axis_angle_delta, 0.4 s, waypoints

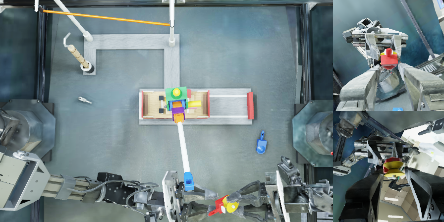R -161 -136 245, -10 89 -44, -79 -34 -51, 32. L -161 -97 228, -1 -94 35, -88 -16 -46, 25. Camera -3 4 857, 8 2 -100, 1 -100 -2

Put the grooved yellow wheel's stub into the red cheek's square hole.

right position: -0.2 0.0 0.0; rotation: -0.14 0.21 0.97 0.6; gripper: 4.2
left position: -0.1 0.0 0.2; rotation: -0.56 0.31 -0.77 0.3; gripper: 0.0
